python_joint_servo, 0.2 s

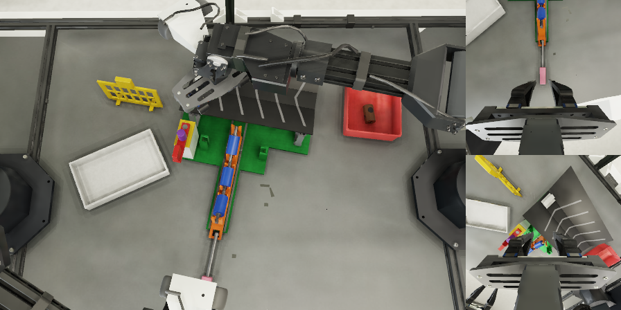R joints -16 33 -25 -8 76 38, 177 31 133, 15 9 -98, 59 -80 2, 50. L joints -37 30 -9 25 82 -120, -190 61 81, 45 -9 -89, -22 -98 -1, 39. Camera -146 -1 780, 30 0 -95, -1 -100 0
right.servo_j([-0.283, 0.569, -0.434, -0.137, 1.335, 0.664])
right.gripper.move(0.050)
left.servo_j([-0.645, 0.518, -0.154, 0.436, 1.436, -2.091])
left.gripper.move(0.039)

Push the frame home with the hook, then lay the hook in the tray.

right.servo_j([-0.338, 0.591, -0.494, -0.077, 1.305, 0.437])
right.gripper.move(0.052)
left.gripper.move(0.040)
